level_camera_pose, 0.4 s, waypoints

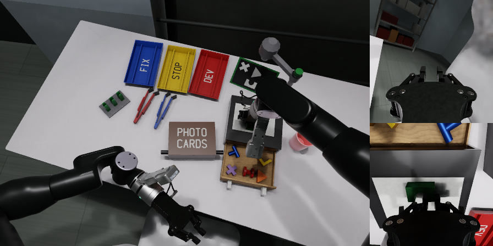R 214 775 315, 3 99 17, -98 0 20, 10. L 32 687 -29, 76 1 -65, -57 -46 -68, 20. Camera 855, 0 93 37, 100 0 0
R554694329503599517402500520010 L508672243576501435443454432020

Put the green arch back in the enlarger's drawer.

R554687327503599517402500519000
